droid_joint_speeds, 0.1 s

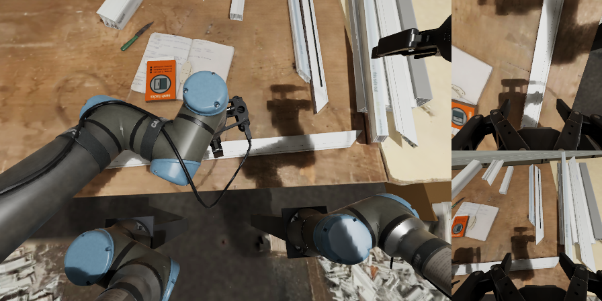R joints -74 -53 -112 -77 83 16, 370 -373 395, 50 0 -87, -3 -100 -1, 87. L joints -118 -81 -127 -56 93 49, 309 7 124, 11 -4 -99, -97 -23 -10, 88. Camera 82 0 728, 28 -5 -96, -6 -100 3

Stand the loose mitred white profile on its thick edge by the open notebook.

[0.00, 0.00, 0.00, 0.00, 0.00, 0.00, 0.01, -0.09, -0.14, 0.00, 0.11, 0.01, 0.06, 0.00]
